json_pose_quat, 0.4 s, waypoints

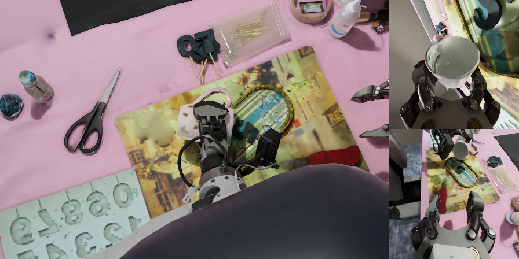R 271 -354 126, 20 88 -44, 97 -23 -1, 65. L 378 -90 79, 81 -18 -55, -50 28 -82, 81. Camera 183 12 1005, 20 -8 -98, -38 -93 0
{"right": {"position": [0.271, -0.354, 0.126], "rotation": [0.331, -0.665, -0.525, -0.414], "gripper": 0.065}, "left": {"position": [0.378, -0.090, 0.079], "rotation": [0.327, -0.494, 0.730, -0.341], "gripper": 0.081}}

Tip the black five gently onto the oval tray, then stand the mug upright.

{"right": {"position": [0.270, -0.354, 0.126]}, "left": {"position": [0.366, -0.074, 0.081], "rotation": [0.211, -0.574, 0.687, -0.393], "gripper": 0.040}}
